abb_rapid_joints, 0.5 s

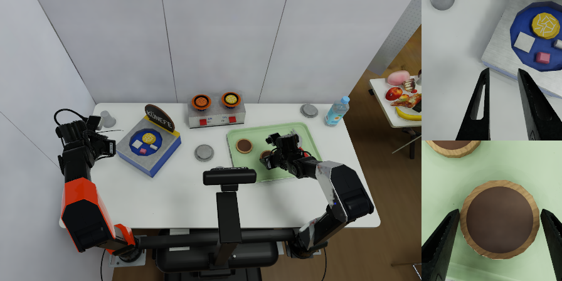R joints 18 93 -40 -3 3 -4, 315 -223 53, 57 23 -79, 37 -93 0, 74. L joints 23 79 -68 33 -23 21, 302 384 195, 70 -9 -71, -13 -99 1, 26. Camera -169 40 955, 53 -2 -85, -1 -100 1
T_ROB_R: MoveAbsJ [17.6,92.7,-39.8,-2.7,3.1,-4.0], vmax, fine, tool0;
T_ROB_R: g_MoveTo 74.0;
T_ROB_L: MoveAbsJ [22.7,79.5,-67.7,33.3,-23.4,20.8], vmax, fine, tool0;
T_ROB_L: g_MoveTo 25.5;

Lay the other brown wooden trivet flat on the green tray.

T_ROB_R: MoveAbsJ [29.0,93.2,-38.0,-5.0,1.1,-1.9], vmax, fine, tool0;
T_ROB_R: g_MoveTo 54.6;
T_ROB_L: g_MoveTo 26.7;
